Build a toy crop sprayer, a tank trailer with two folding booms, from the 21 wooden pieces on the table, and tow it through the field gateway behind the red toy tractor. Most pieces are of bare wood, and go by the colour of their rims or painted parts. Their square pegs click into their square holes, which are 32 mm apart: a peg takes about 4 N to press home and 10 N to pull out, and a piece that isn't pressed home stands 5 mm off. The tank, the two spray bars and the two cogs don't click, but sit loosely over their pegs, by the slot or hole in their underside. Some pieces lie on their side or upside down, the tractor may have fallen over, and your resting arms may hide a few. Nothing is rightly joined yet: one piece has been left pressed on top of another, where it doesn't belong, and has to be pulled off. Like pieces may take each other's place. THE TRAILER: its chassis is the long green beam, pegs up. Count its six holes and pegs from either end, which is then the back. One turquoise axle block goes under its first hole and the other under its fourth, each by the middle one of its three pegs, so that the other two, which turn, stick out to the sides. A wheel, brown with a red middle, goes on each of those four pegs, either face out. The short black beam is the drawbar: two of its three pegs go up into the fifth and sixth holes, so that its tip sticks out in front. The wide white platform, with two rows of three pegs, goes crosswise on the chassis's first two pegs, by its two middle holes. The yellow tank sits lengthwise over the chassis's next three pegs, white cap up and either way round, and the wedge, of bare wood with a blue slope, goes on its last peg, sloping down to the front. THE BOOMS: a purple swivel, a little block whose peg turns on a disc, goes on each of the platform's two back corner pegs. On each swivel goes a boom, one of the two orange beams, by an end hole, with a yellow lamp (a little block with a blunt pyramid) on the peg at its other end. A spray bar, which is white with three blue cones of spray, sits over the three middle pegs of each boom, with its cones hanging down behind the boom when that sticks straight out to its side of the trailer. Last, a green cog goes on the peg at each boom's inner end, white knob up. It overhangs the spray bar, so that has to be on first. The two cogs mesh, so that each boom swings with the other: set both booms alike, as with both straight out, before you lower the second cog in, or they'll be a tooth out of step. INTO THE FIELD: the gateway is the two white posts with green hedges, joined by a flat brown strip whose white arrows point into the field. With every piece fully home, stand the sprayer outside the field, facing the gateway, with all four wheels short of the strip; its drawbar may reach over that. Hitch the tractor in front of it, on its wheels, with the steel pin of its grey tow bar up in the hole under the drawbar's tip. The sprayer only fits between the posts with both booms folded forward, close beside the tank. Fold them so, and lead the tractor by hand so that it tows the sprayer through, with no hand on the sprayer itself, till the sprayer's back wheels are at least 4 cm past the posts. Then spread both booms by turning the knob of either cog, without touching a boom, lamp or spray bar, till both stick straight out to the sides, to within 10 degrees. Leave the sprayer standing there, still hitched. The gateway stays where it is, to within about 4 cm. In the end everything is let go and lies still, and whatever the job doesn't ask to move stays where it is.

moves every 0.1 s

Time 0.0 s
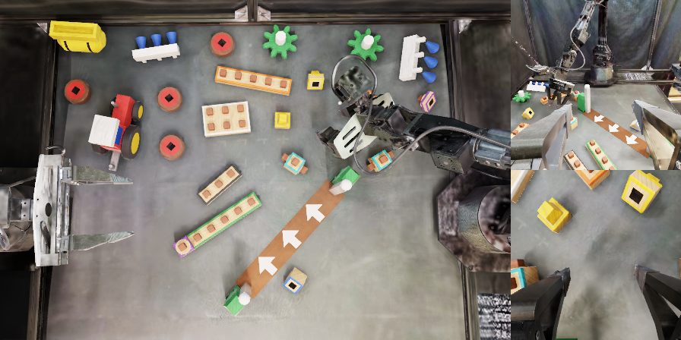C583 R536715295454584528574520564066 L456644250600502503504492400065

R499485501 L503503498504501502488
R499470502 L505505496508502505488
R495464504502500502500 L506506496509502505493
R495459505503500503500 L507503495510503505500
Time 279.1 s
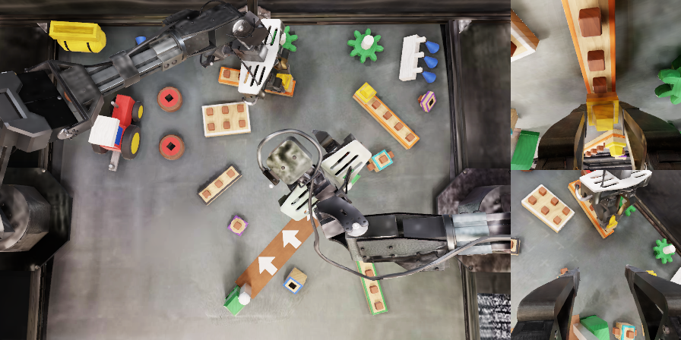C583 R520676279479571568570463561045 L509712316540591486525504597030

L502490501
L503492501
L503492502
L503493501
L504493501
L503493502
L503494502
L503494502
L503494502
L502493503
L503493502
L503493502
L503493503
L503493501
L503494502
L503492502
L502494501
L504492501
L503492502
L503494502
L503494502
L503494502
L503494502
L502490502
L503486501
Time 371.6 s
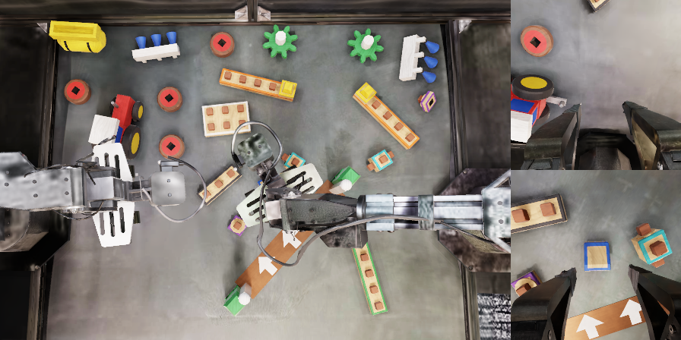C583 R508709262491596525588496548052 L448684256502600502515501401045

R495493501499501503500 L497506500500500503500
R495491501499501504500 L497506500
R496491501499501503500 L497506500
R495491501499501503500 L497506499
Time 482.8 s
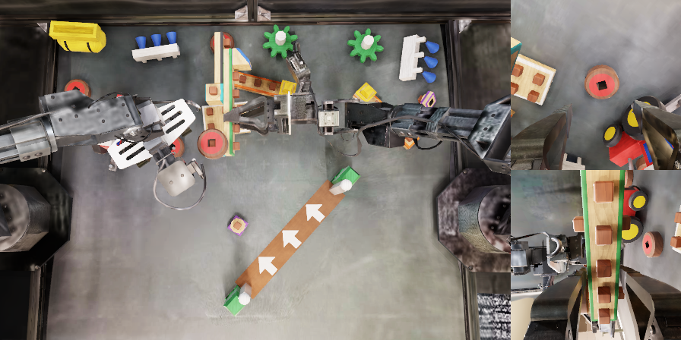C583 R482688289400509501509600498031 L457700279502600502420503441064

L495516502
L494516502499500503500
L495514502
L495514502
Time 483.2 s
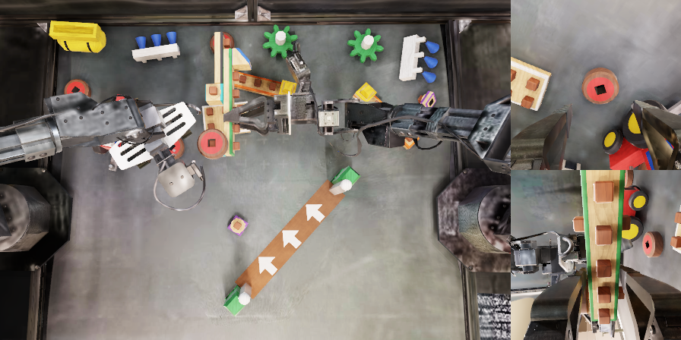C583 R482688289400509501509600498031 L457703279502600502419502441064

L496514502499500502500
L495512502
L495510502
L496508502
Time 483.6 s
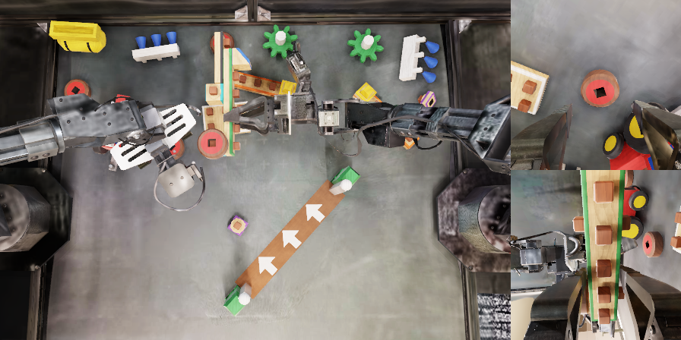C583 R482688289400509501509600498031 L457705279502600502418502442064

L495507502
L496506502
L496507501
L495506501
L496506502
L496506502
L496506501
L496506502
L496506502
L497505502
R500502499 L496505502
L496505502
L496505502
L496506502
L495506502
L496506502
L496505502
L496514503500497502500
L496521504500495502500
L496525505499495503500
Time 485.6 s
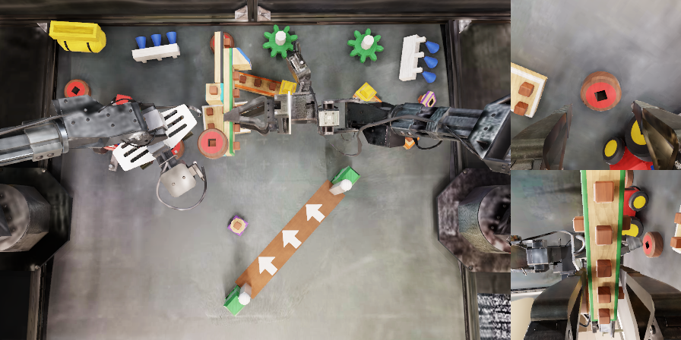C583 R482688289400509501509600498031 L457708280502600502419503441064

L495524504499496503500
L495521502499496503500
L496518502499497502500
L495514502500497502500
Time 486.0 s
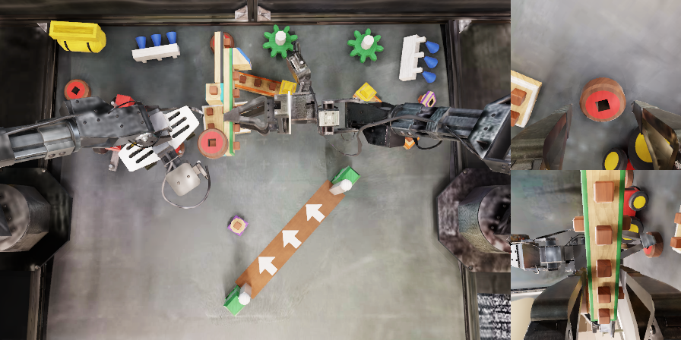C583 R482688289400509501509600498031 L457713280501600502421502439064

L495513501499498502500
L495513502
L495513501
L494514501499498502500
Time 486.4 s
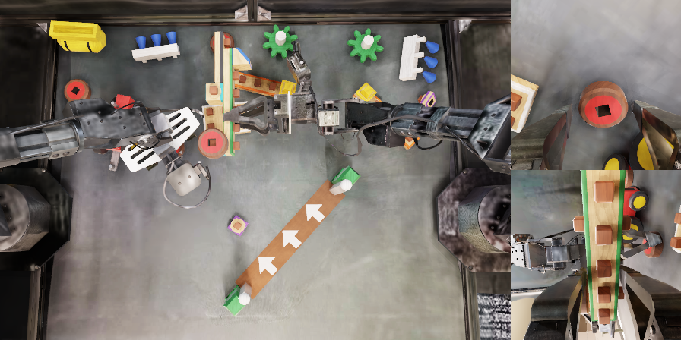C583 R482688289400509501509600498031 L457716280501600502421502439064

L495512502
L496509502
L495507501499498502500
L494507501
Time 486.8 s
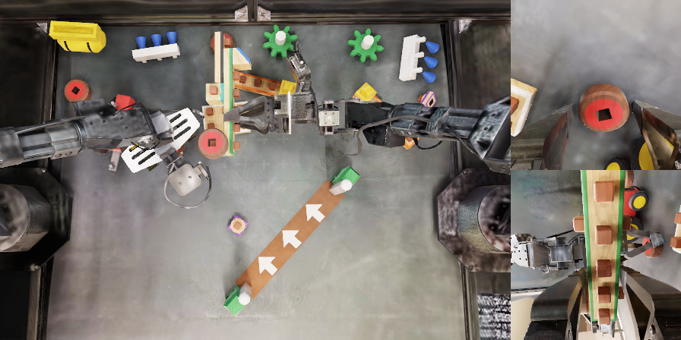C583 R482688289400509501509600498031 L457717280501600502421502438064

L495505501
L495506501499498502460
L495506501499498503460
L494506501499499503460
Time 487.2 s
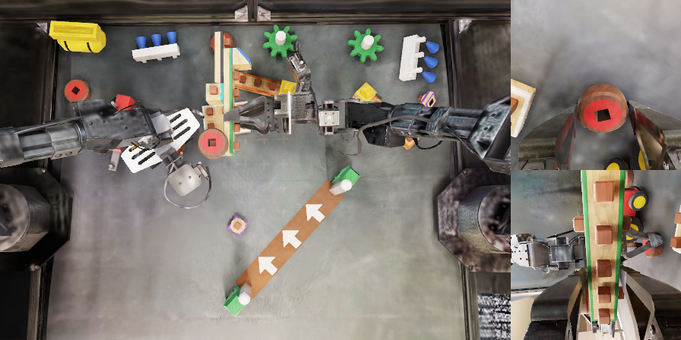C583 R482688289400509501509600498031 L457717280501600502421502438051

L496506501499499502460
L496506501499498502460
L495505501
L495505501
L495506501
L495506502
L496504501
L495506501
L496505502
L496505502
L496505502
L496506502
L494506502499498503490
L496505501
L496505501
L496505502
L496505501
L496505501
L495505502
L496505502
L496505502
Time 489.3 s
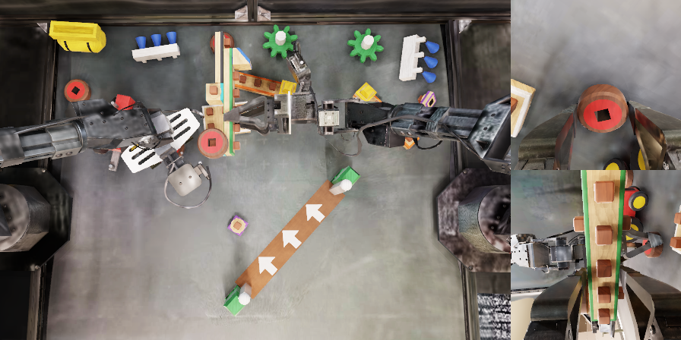C583 R482688289400509501509600498031 L457717280501600502422502438051

L496505501
L497485498500499500490
L499463494500499499490
L501448494500493497490
L506442495500488496490
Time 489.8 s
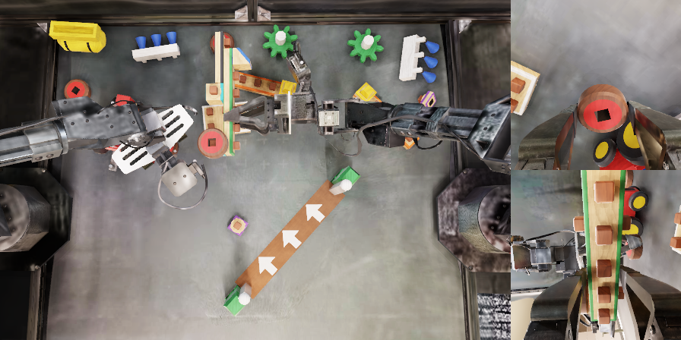C583 R482688289400509501509600498031 L456706279501600502425502434051

L517447507500483496490
L525454518499480496490
L530457526499478495490
L531459530499478495490
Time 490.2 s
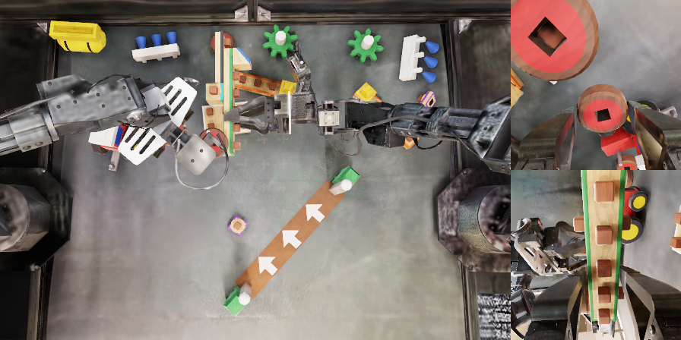C583 R482688289400509501509600498031 L464689285505600502443505418051

L529459531499478495490
L527459529499478495490
L520473522499484496490
L513487516499490497490
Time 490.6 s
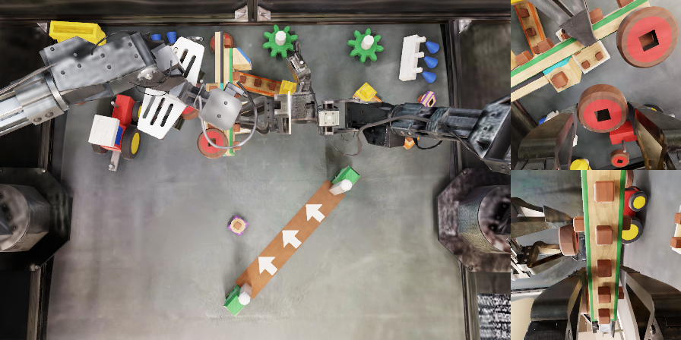C583 R482688289400509501509600498031 L472678294509600503463506407051

L509496511499493498490
L508497510499493498490
L507498509500494499490
L505498506500496499490
